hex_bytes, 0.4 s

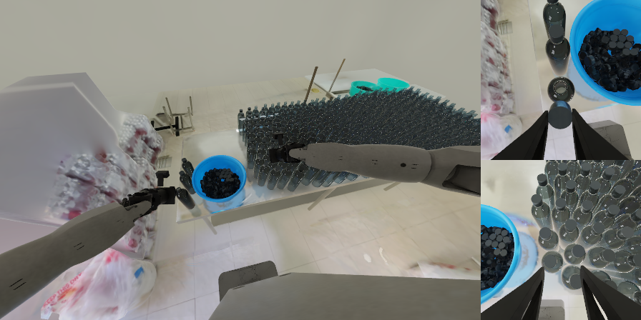R 176 540 475, -13 77 62, 98 0 19, 44. L -325 586 285, -2 81 59, 100 1 3, 27. Base. Head -11 50. Camera 857, -1 77 63, 100 1 0

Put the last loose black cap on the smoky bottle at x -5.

80080080080080080080C80580E8547F38007FED46800800800800800
